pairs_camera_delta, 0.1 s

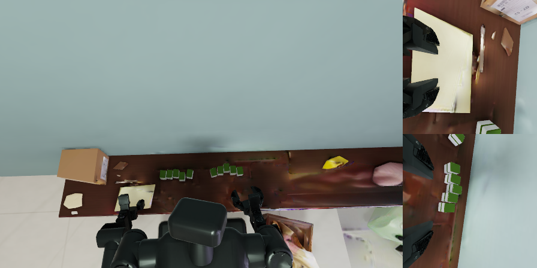R 221 284 1241, -15 -51 84, 98 -19 6, 82. L -384 390 1333, -7 -17 98, 99 -12 5, 51. Camera 1395, -1 -38 -93

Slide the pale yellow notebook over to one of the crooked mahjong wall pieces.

L: position x=+43 y=+10 z=+2 rotation rx=-1.1 ry=+1.4 rz=+0.5 grip=-1
